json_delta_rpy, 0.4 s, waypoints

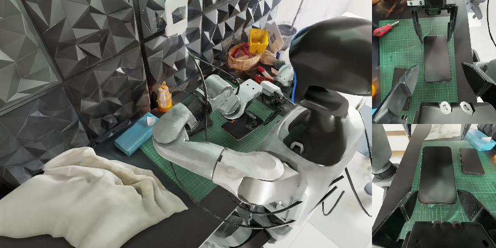R 187 -157 49, 2 84 -54, 100 -3 -1, 77. L 187 -72 110, -5 -56 -82, -100 7 2, 81. Camera -38 367 663, 45 -43 -78, -69 -73 0

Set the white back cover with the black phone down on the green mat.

{"right": {"position": {"x": 0.5, "y": -8.6, "z": -6.9}, "rotation": {"roll": -4.0, "pitch": 0.0, "yaw": -0.9}, "grip": 0.77}, "left": {"position": {"x": 5.5, "y": -17.9, "z": -17.5}, "rotation": {"roll": -1.0, "pitch": -0.5, "yaw": 1.5}, "grip": 1.00}}
